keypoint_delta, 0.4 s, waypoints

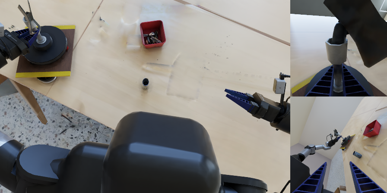R 267 762 179, -89 -3 46, 23 84 49, 55. L -408 840 441, 62 25 74, 78 -13 -61, 18. Camera 983, 0 98 22, 100 0 0

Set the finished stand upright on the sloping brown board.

R500500500499496498501503503 L500500503485498512513493490
